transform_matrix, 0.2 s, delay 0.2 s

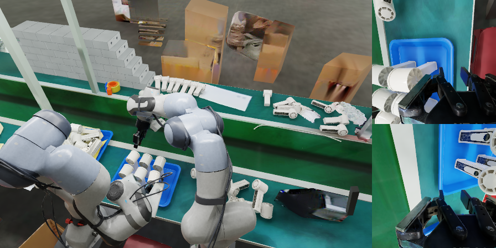R 414 218 112, -42 20 -88, -90 0 43, 40. L 123 25 109, 42 -12 -90, -91 0 -42, 40. Camera -353 -268 1128, 69 18 -70, 26 -97 0
right matrix: -0.086 -0.902 -0.422 0.414 -0.979 -0.001 0.202 0.218 -0.183 0.431 -0.884 0.112; gripper: 0.040
left matrix: -0.055 -0.906 0.420 0.123 -0.993 0.004 -0.119 0.025 0.106 -0.424 -0.900 0.109; gripper: 0.040

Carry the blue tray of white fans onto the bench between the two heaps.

done
